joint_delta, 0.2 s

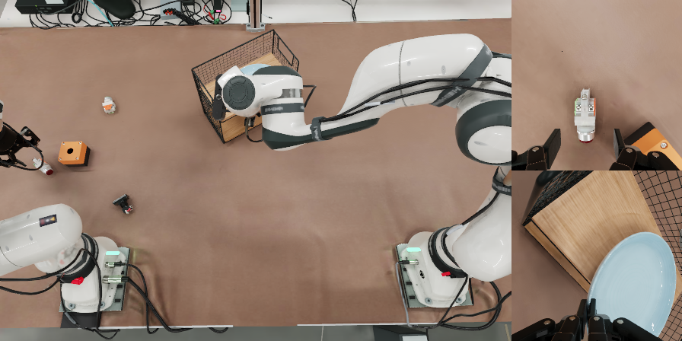R joints 28 30 35 -100 -56 124 11, 441 20 197, 50 -8 -86, 85 -13 51, 7. L joints 21 -2 15 -154 2 152 -17, 325 773 90, -1 0 -100, 78 -62 0, 62. Camera -104 11 1017, 37 1 -93, -1 -100 -1

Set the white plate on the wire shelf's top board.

R510502499507484501497493 L503497500497496502506499
